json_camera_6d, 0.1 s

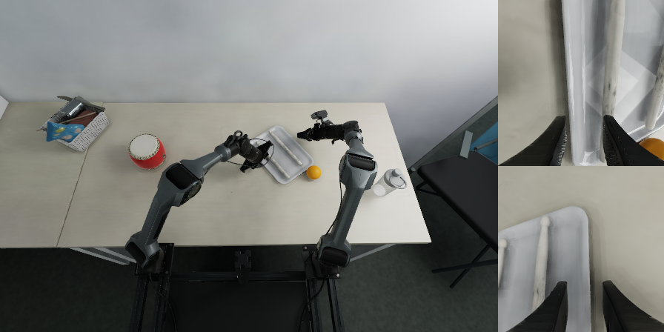R 236 -140 1142, -69 -1 72, 70 -25 67, 27. L 59 -20 1078, 45 25 86, 71 -68 -17, 27. Camera 999, 2 -47 -88
{"right": {"position": [0.236, -0.140, 1.142], "rotation": [-0.168, -0.969, -0.181, 0.701, -0.246, 0.669], "gripper": 0.027}, "left": {"position": [0.059, -0.020, 1.078], "rotation": [-0.539, -0.686, 0.488, 0.711, -0.682, -0.172], "gripper": 0.027}}

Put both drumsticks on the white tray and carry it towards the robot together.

{"right": {"position": [0.229, -0.130, 1.155], "rotation": [-0.174, -0.968, -0.183, 0.697, -0.252, 0.671], "gripper": 0.028}, "left": {"position": [0.054, -0.019, 1.088], "rotation": [-0.539, -0.687, 0.488, 0.711, -0.681, -0.173], "gripper": 0.028}}
